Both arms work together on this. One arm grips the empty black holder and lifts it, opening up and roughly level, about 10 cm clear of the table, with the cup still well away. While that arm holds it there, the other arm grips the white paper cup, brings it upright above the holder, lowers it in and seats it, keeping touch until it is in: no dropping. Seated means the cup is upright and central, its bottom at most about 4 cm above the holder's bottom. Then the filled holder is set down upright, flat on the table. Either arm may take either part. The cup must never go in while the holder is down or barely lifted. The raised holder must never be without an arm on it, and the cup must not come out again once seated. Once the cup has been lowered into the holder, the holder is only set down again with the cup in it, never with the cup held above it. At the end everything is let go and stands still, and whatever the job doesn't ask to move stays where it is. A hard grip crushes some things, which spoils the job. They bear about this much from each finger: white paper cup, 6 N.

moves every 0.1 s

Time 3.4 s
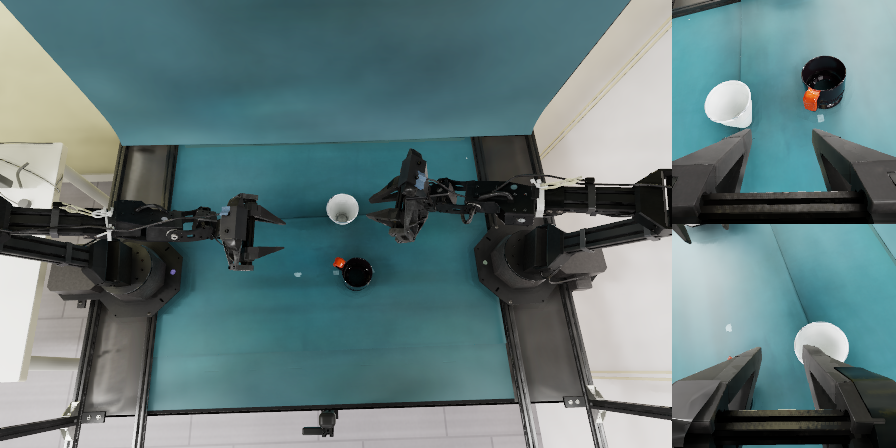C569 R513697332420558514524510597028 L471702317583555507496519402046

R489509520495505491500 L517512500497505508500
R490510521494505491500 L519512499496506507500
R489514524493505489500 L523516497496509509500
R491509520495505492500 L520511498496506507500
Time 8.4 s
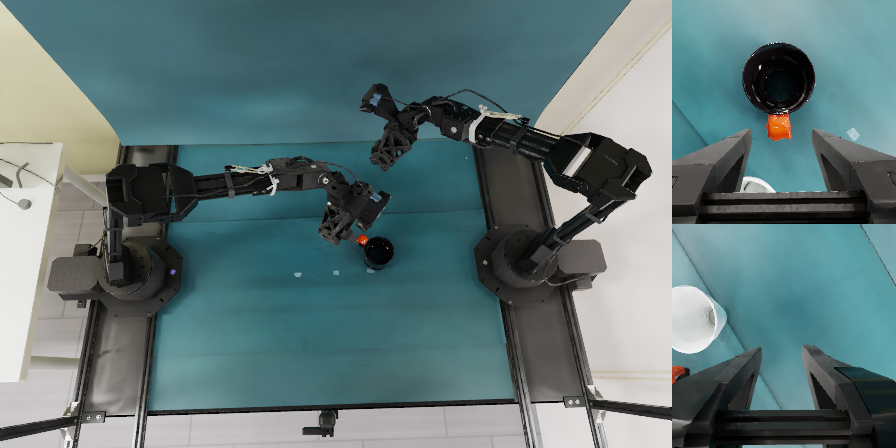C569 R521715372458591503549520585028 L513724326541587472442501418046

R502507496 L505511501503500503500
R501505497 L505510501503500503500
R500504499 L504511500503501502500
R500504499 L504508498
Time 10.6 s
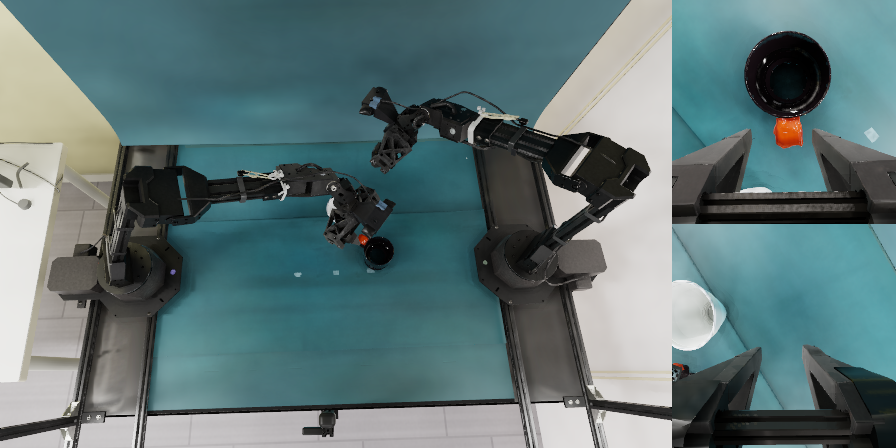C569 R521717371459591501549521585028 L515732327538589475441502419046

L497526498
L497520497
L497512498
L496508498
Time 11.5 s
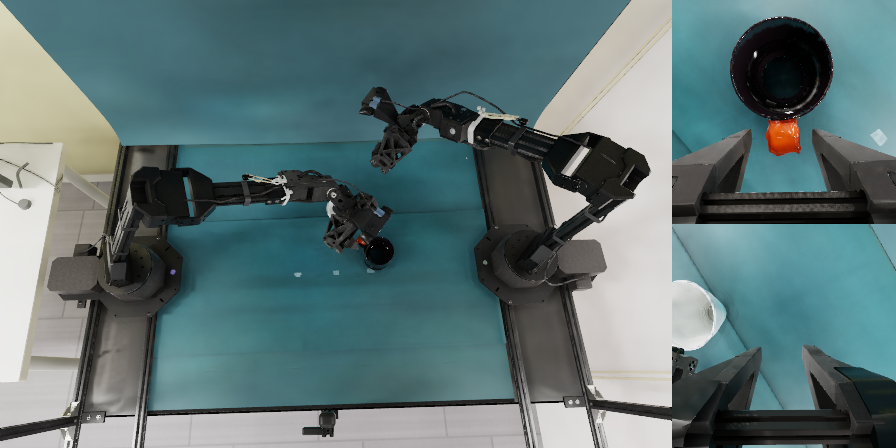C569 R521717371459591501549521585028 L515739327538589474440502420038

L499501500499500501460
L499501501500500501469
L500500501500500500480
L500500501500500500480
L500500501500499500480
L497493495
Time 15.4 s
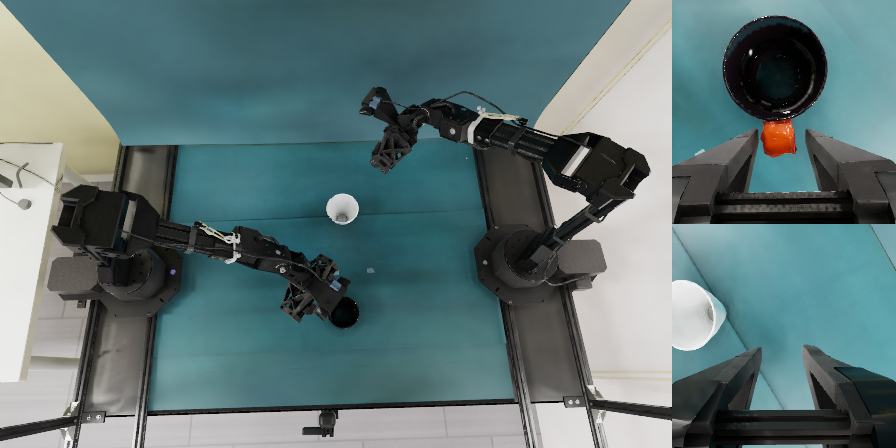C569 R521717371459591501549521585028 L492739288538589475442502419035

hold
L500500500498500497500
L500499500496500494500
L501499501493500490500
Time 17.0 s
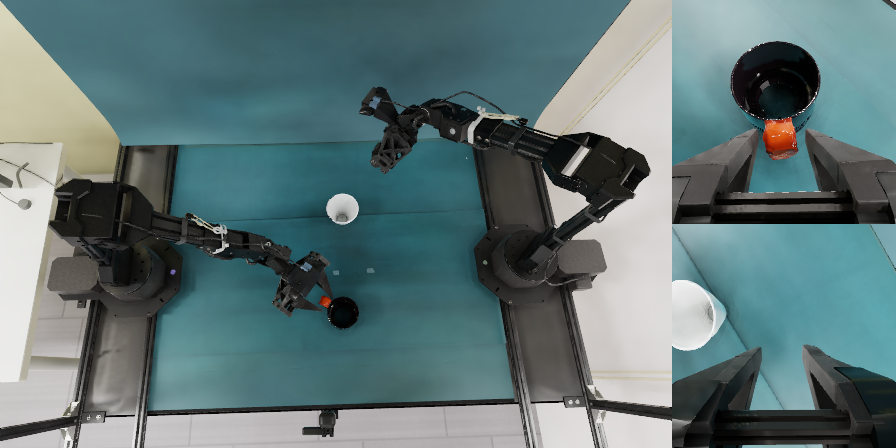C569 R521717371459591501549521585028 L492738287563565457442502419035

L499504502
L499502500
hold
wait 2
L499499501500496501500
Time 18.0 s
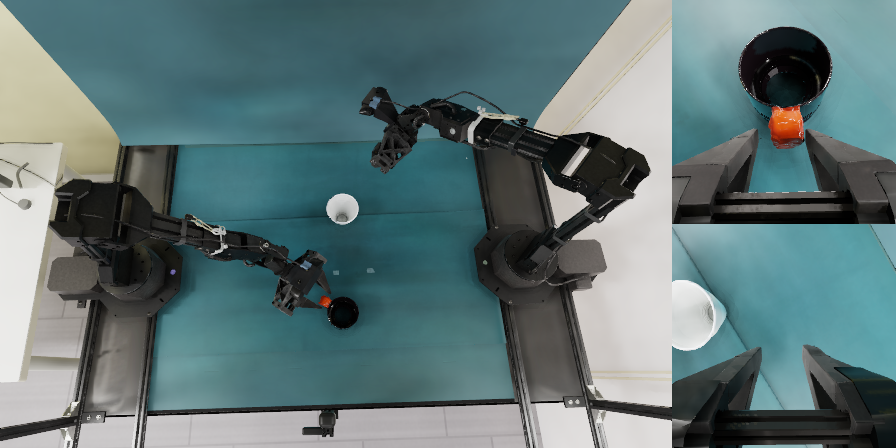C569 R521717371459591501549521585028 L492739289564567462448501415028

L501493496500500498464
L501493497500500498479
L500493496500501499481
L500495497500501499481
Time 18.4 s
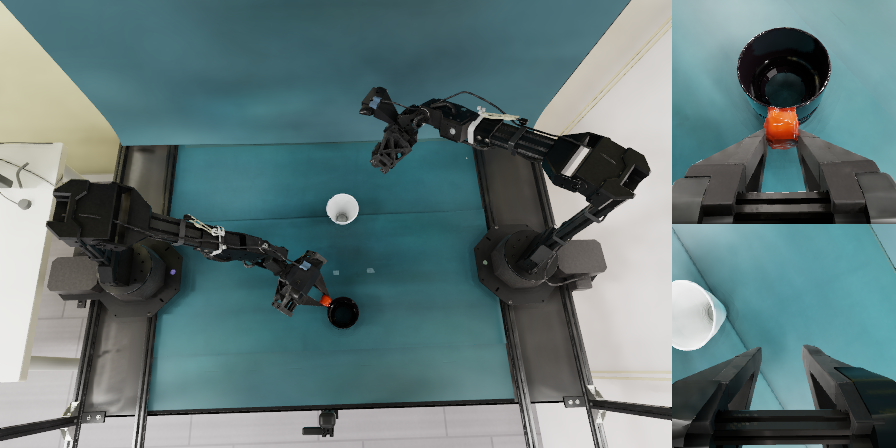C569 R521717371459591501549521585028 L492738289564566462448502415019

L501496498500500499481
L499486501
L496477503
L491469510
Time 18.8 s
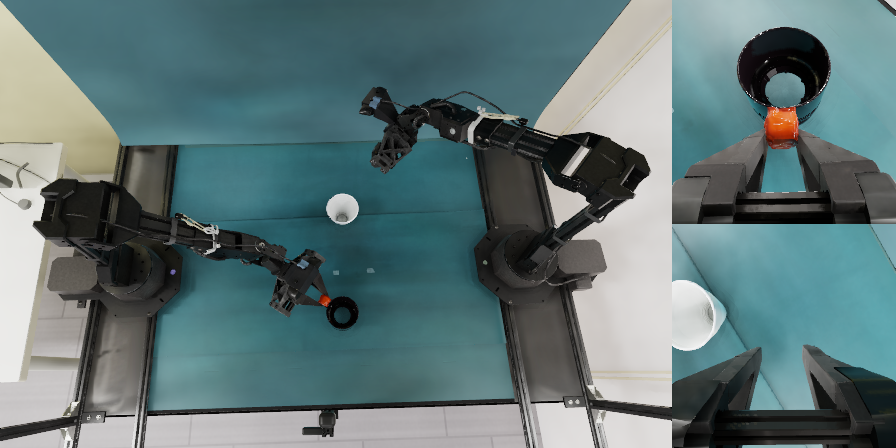C569 R521717371459591501549521585028 L491733288565566461448501415019

L486468516
L487473519
R494500493 L485476523
R488501487 L481476524
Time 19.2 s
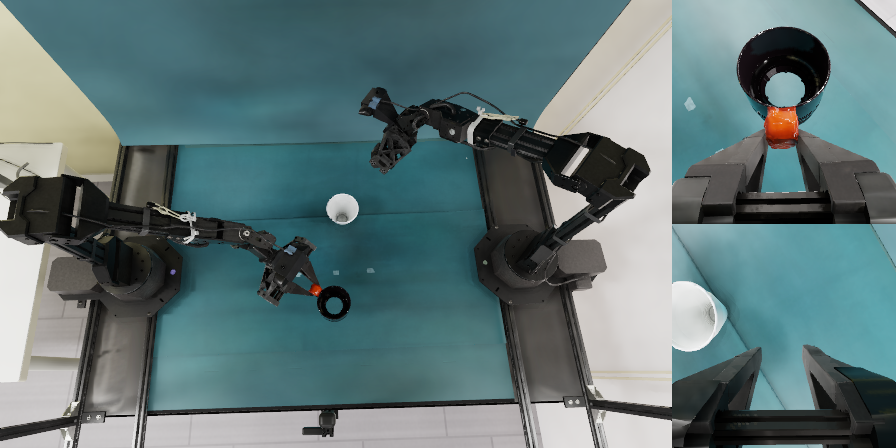C569 R520717370459591501549521584028 L485722293565565461447502415019

R486501485 L483479523
R481503479 L485477521
R479505477 L486476518
R478506476 L488476516
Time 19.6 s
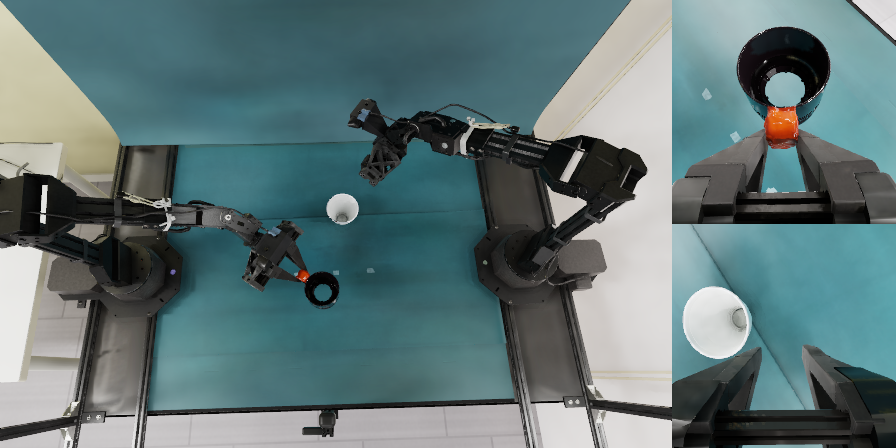C569 R514717362459591501549521584028 L479713298565565461447502415019

R485505485 L493485513
R489506490 L499494508
R490507492 L503499505
R490507491 L504499505
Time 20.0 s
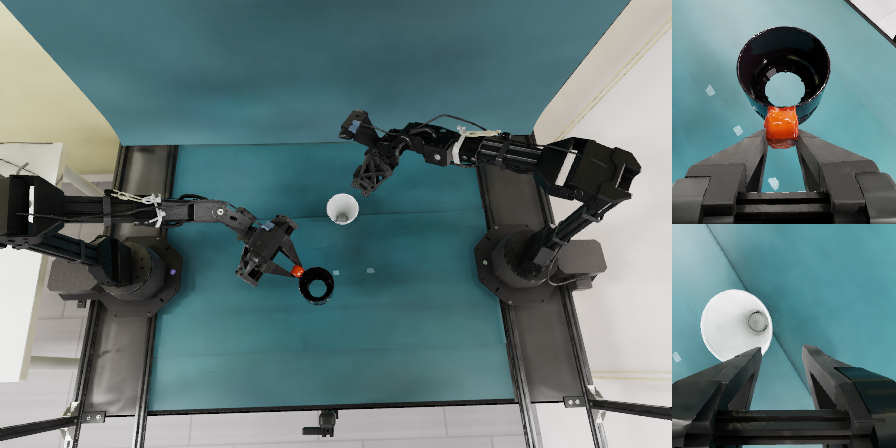C569 R510719358459591501549521585028 L477710300565566461447502415019

R490506492 L504499505
R493506494 L504499505
R494506495 L505499505
R494504495 L503500503
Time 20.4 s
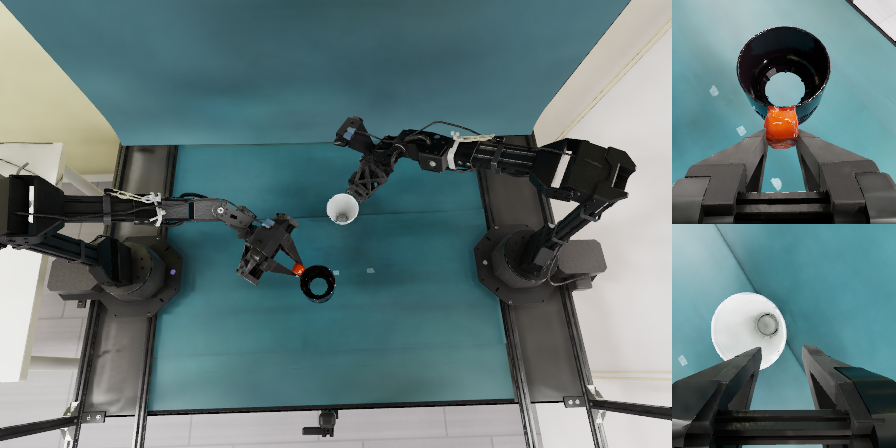C569 R508721355459591501549521585028 L478710301565565462447502415019

R494505495 L502502502
R494505495
R496504497
R497502499
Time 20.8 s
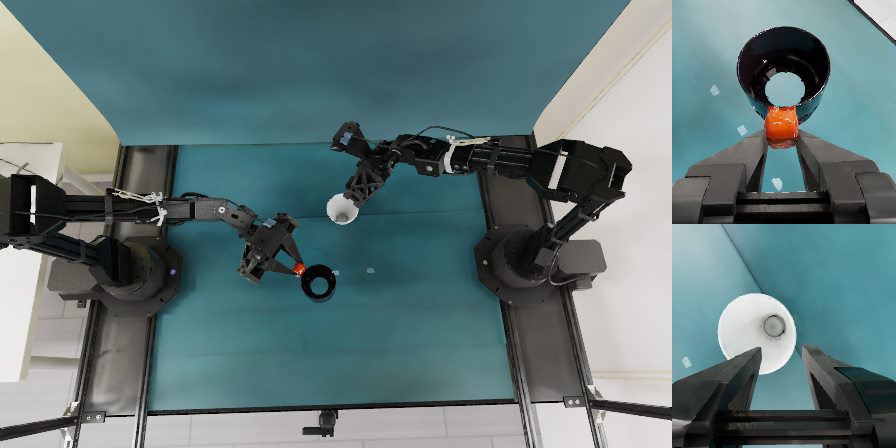C569 R506722353459591501549521585028 L478710301565566462448502415019

R499501501
R499501502
hold
R497512501
R496523500
R496532500
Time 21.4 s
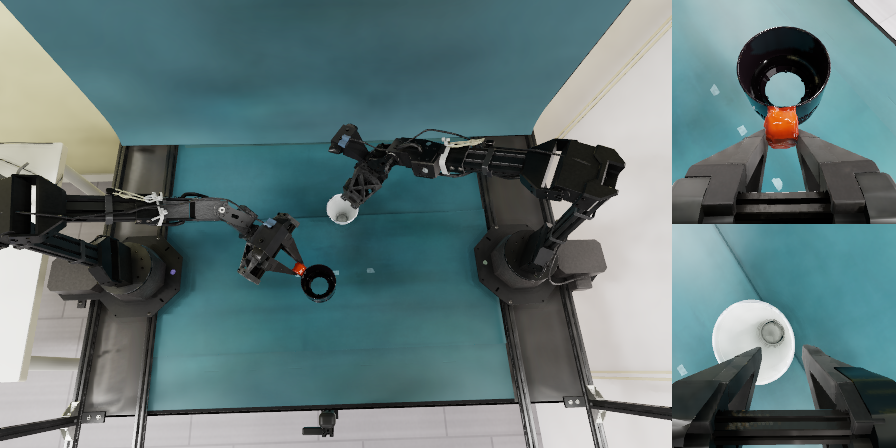C569 R505727354458591502549521584028 L478710301565566462448502415019

R496535499
R498529499
R500521499
R500511498
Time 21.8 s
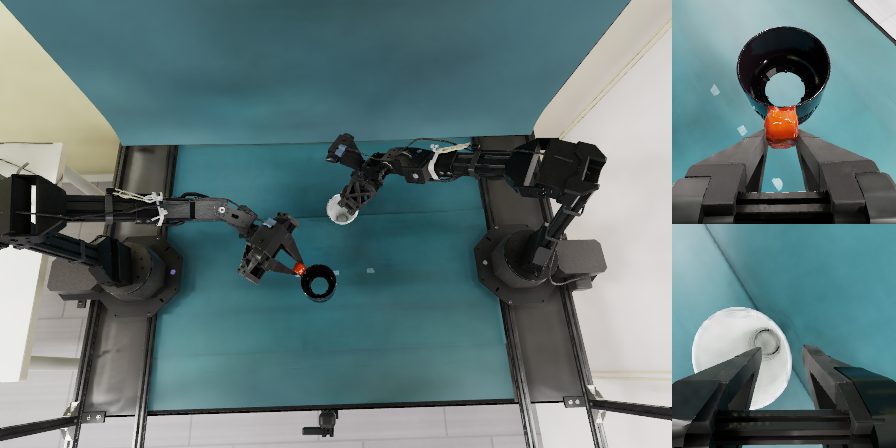C569 R503735354458591502549521584028 L478710301565566462448502415019

R502507498
R502503498
R503503498
R503503499
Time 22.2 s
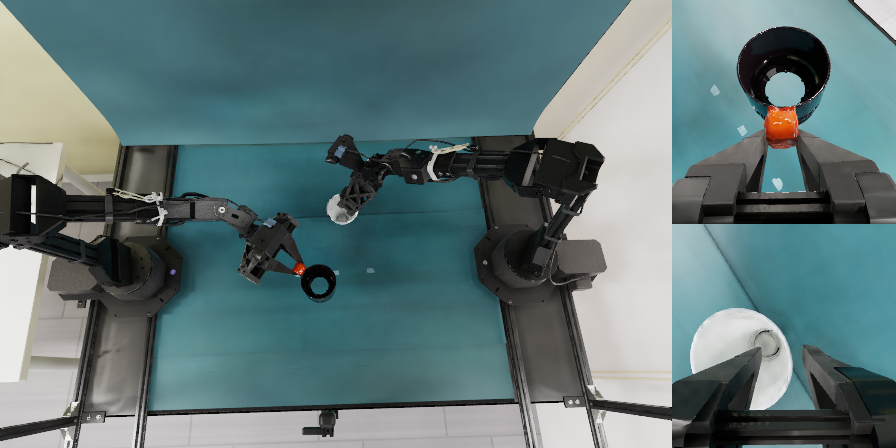C569 R503736353458591502549521584028 L478710301565566462448502415019

R502502498
R502502499499499500478
R502501500499500500478
R501500501500500500489
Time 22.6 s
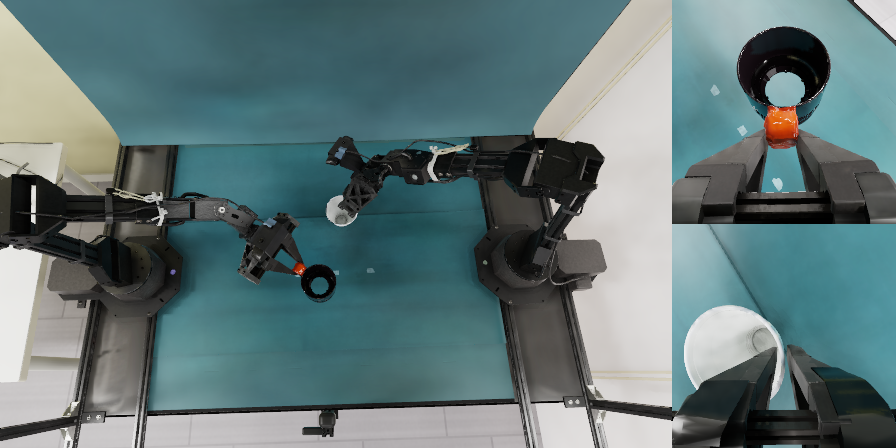C569 R504736353458591501548521585003 L478710301565566462448502415019

hold
hold
hold
hold
R500487500
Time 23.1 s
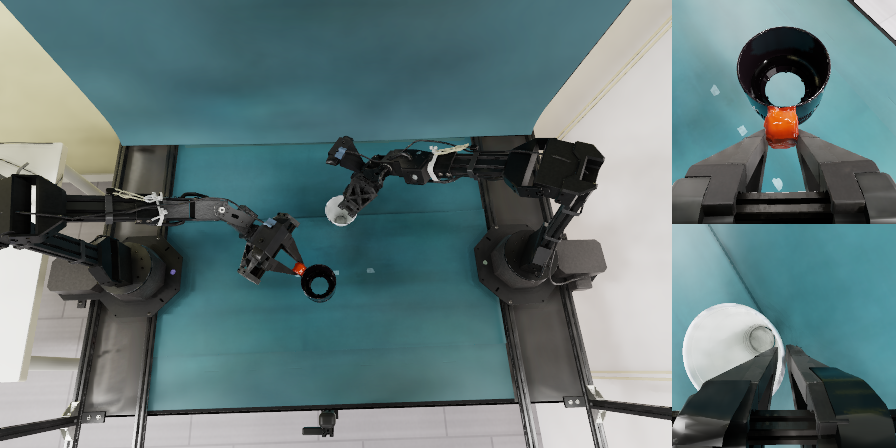C569 R504736353459591501548521585002 L478710301565566462448502415019

R500474499
R498453497500507501500
R495437495501514502500
R492430488503517503500
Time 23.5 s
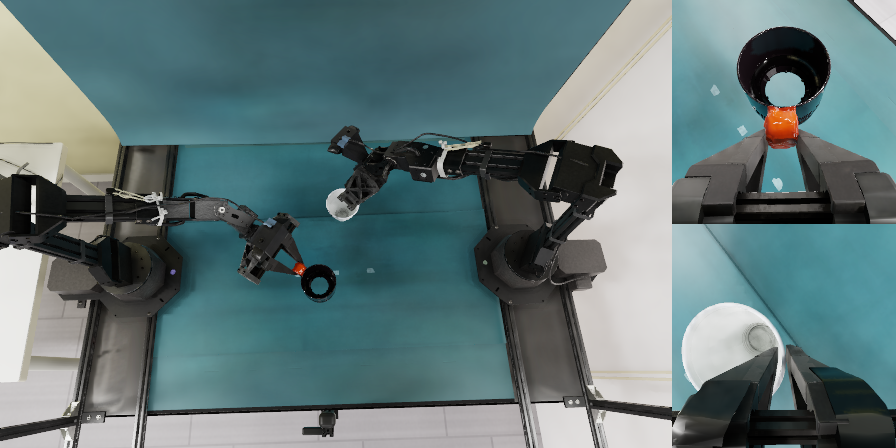C569 R505724352461592504560522577002 L478710301565566462448502415019

R491431482503517502500
R490433474503517502500
R490436470503518502500
R490442463503518502500
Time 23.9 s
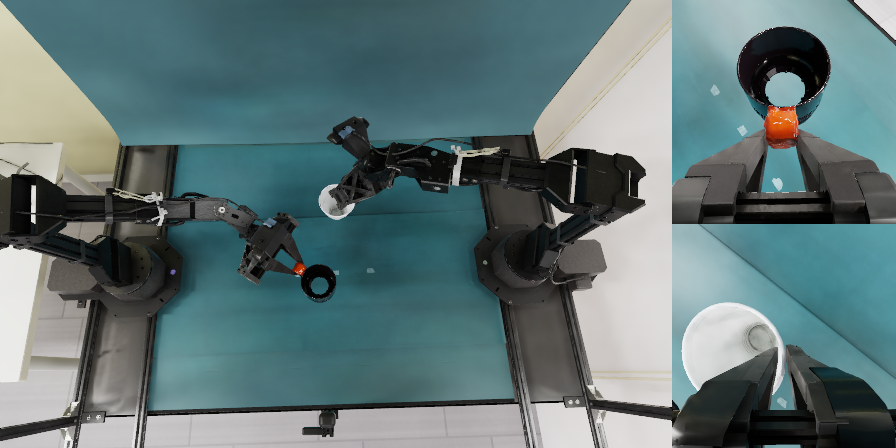C569 R503704343464592514578521559002 L478710301565566462448502415019

R490447458503518502500
R490457458503515502500
R492466461503513502500
R493471465503512502500
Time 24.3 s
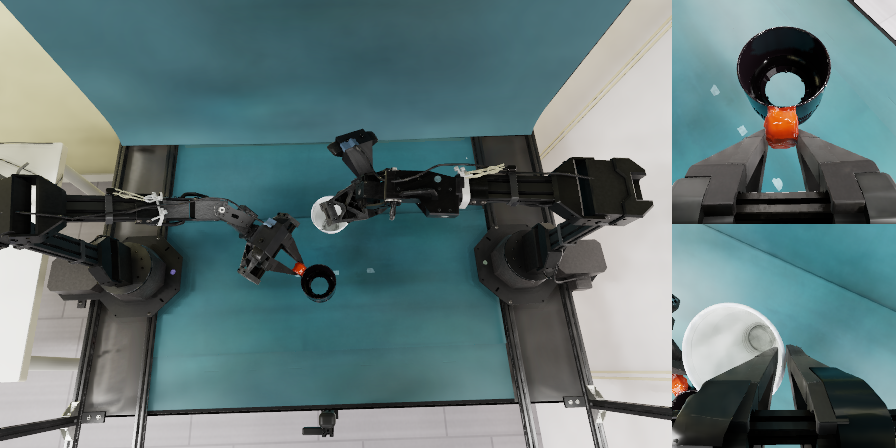C569 R502692329468592523589521542002 L478710301565566462448502415019

R492477465502513501500
R491483462502513500500
R490486462502512500500
R491488461502512501500
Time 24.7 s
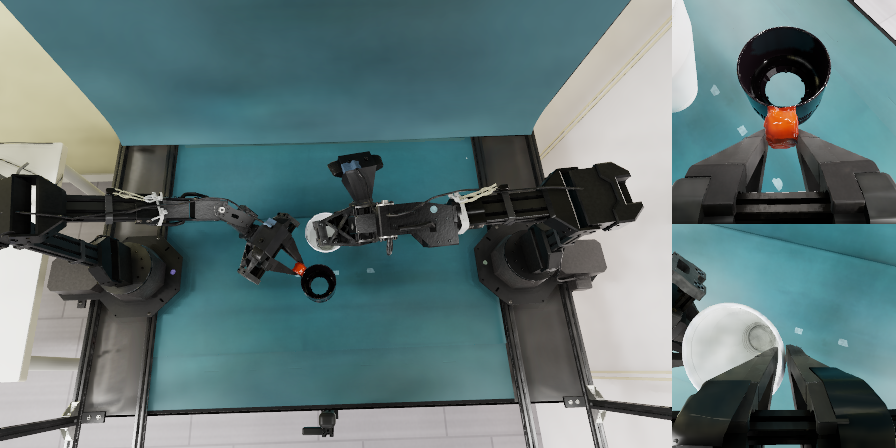C569 R500687315472592528594521525002 L478710301565566462448502415019

R491490461502513501500
R491492463502512501500
R494494475502507500500
R495494480502506500500
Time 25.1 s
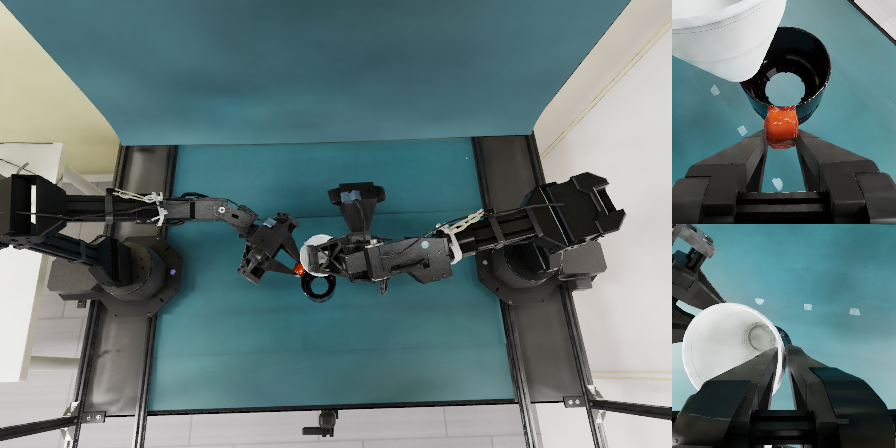C569 R498686304477592532597520513002 L478710301565566462448502415019

R495495483501507501500
R495496483501506501500
R496495482501504501500
R496495486501504501500
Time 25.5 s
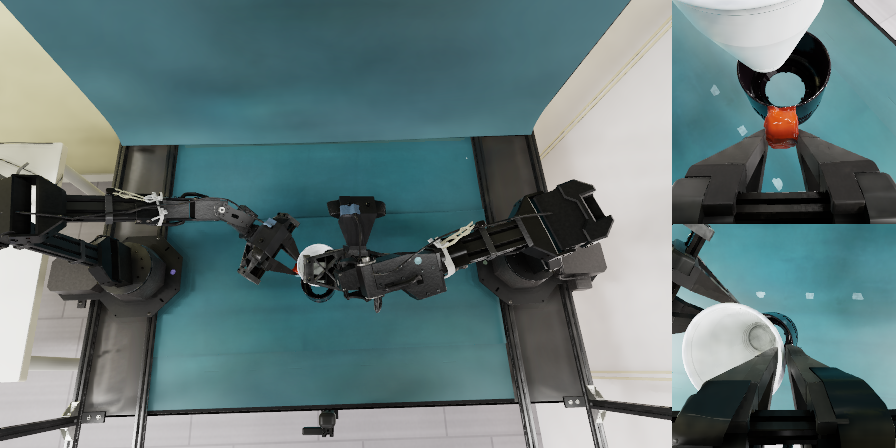C569 R498686298479592534598520506002 L478710301565566462448502415019

R497496489502504501500
R497496491502503501500
R497495491501503501500
R497495491501503502500
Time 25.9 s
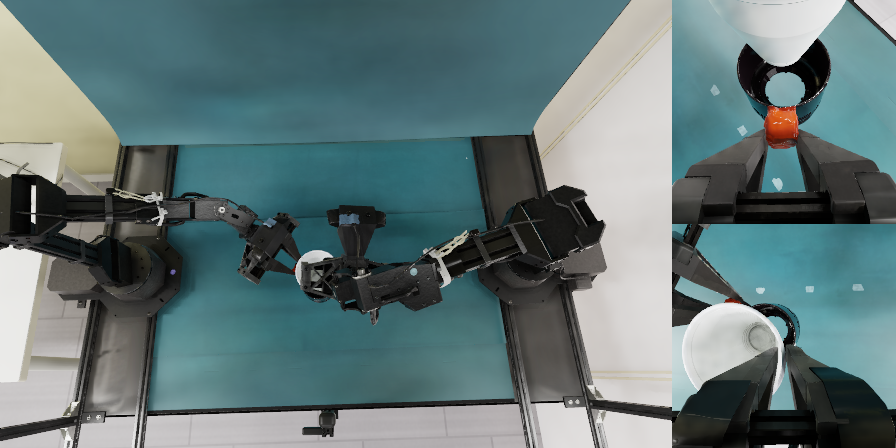C569 R497686295481592535598520502002 L478710301565566462448502415019

R497495492501502502500
R498495494
R499495497
R499495498
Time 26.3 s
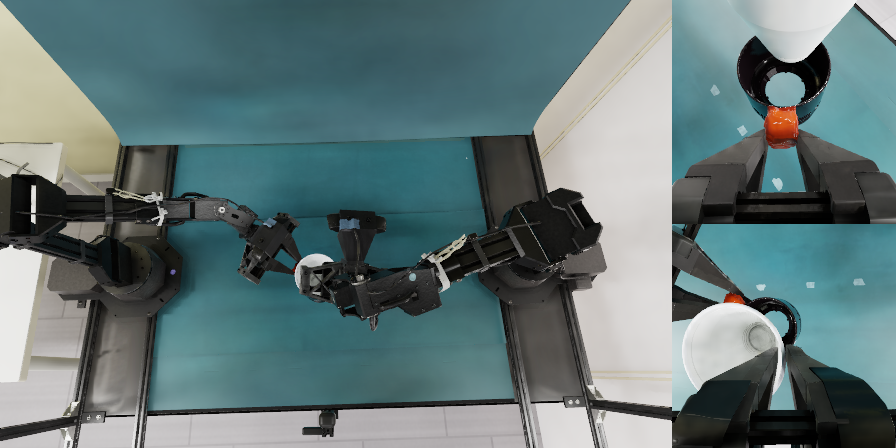C569 R497686294481592535598520500002 L478710301565566462448502415019

R499495499
R499495499
R499495499
R499496499
R499497500
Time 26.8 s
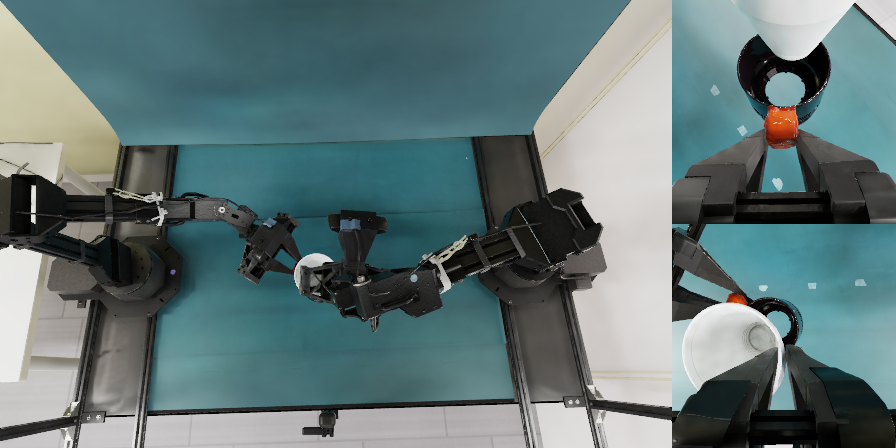C569 R497685293480591536598521501002 L478710301565566462448502415019

hold
hold
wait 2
R501510502
R501519504
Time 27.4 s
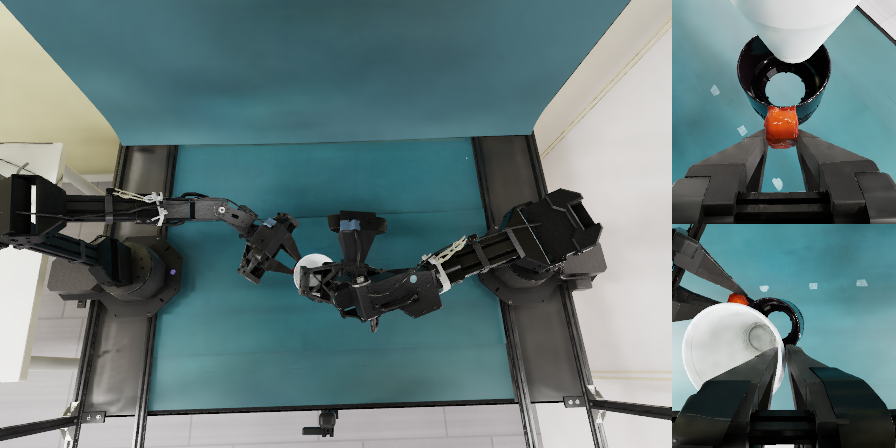C569 R496687293480591536598521501002 L478710301565566462448502415019

R501528506499500499500
R502528507
R503518507
R503514506
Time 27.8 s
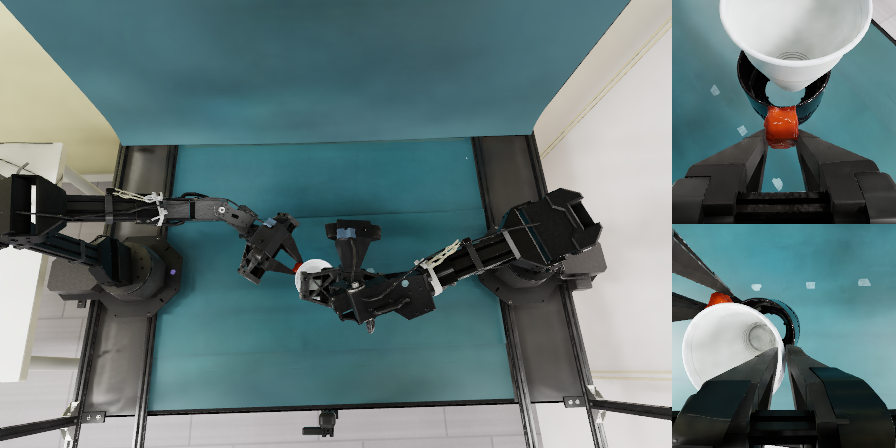C569 R496696294481591536598520502002 L478710301565566462448502415019

R503512506
R503512505
R503510506
R503506506
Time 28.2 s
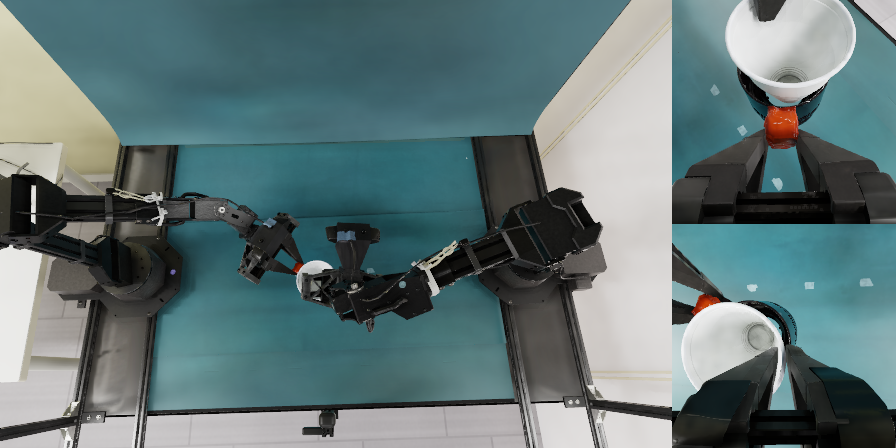C569 R496701294481591536598520501002 L478710301565566462448502415019

R502504504
R502504504
R502505503
R503506503
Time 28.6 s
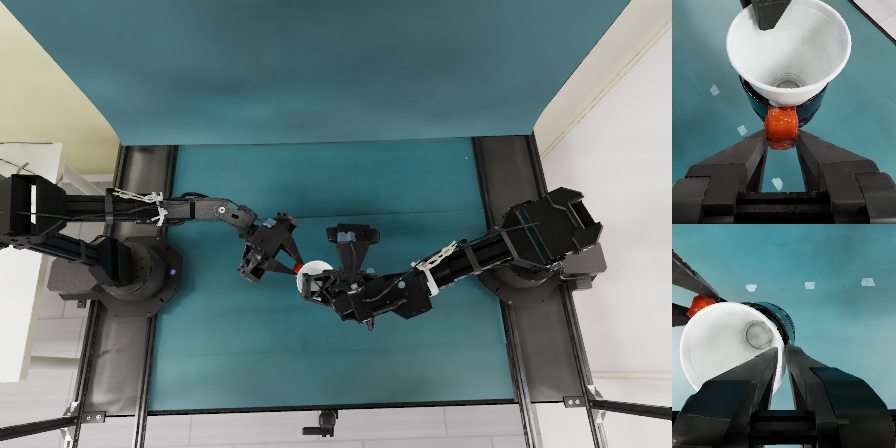C569 R496703295481591536598520501002 L478710301565566462448502415019

R502506503
R503504504
R502502504
R502500504
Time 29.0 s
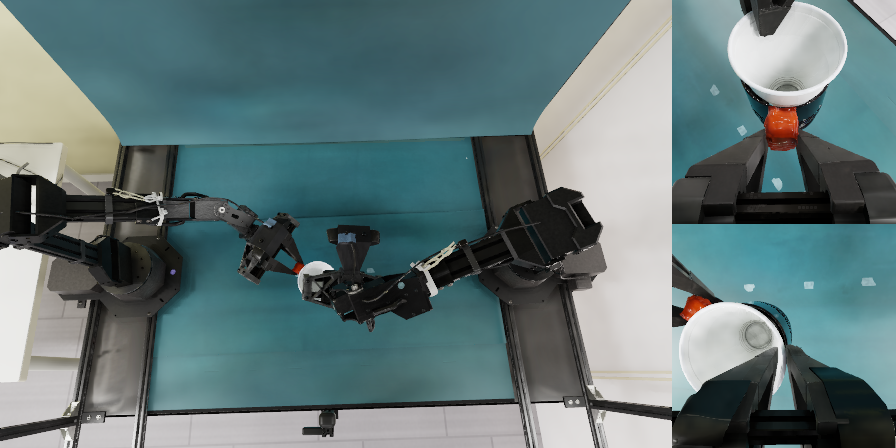C569 R496705295481591536598520501002 L478710301565566462448502415019

R502499504
R501499504
R502499503
R502499503
R502498502
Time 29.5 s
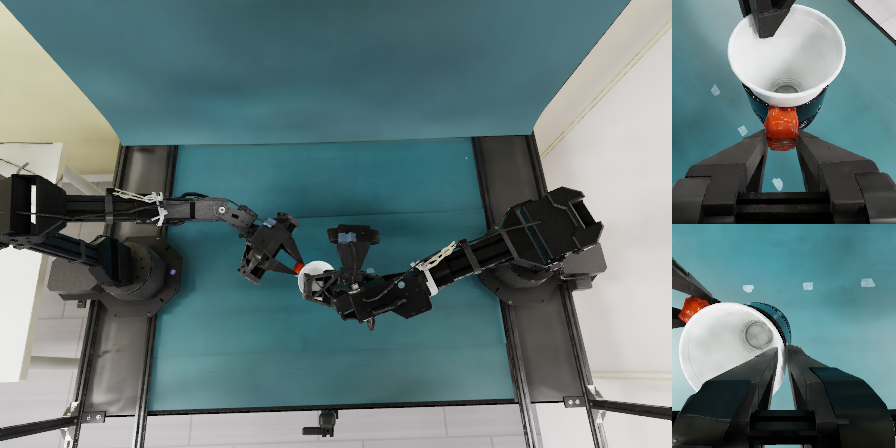C569 R497705295481591536598520501002 L478710301565565462448502415019

R501498501
hold
hold
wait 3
R500500500500500500514
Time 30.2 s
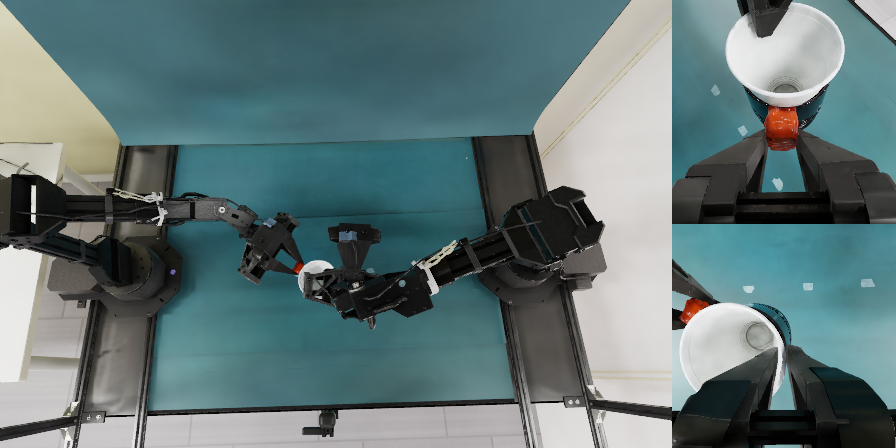C569 R497705295481591535598520501004 L478710301565565462448502415019

R500500500500500500514
R500500501500500500509
hold
hold
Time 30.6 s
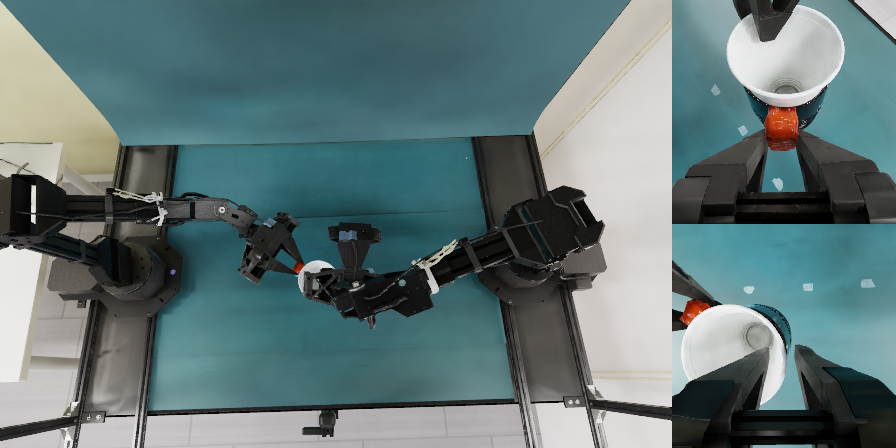C569 R497705296481591535598521501015 L478710301565566462448502415019

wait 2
R504492496 L500512500
R507482493 L500523500
R517475492 L499536500
R524471490 L498542500
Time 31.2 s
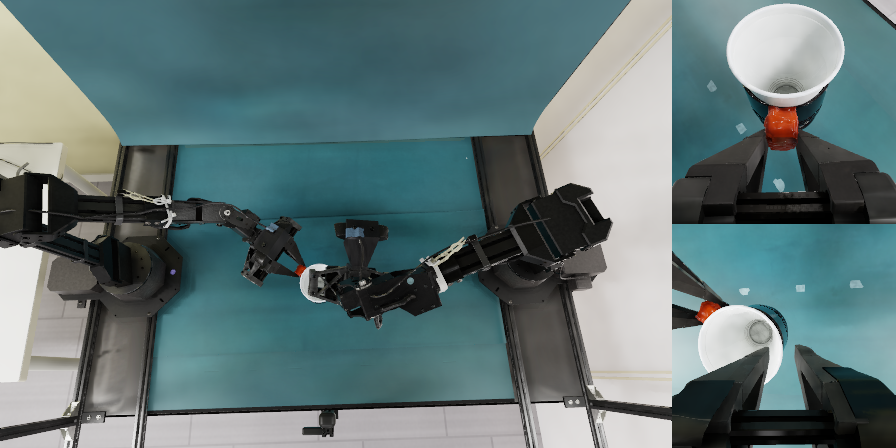C569 R501699295481591536598520499015 L479718301565565462447504415019

R521479491 L498533500
R524487495 L497532499
R526493497 L497532499
R527493498 L497531499
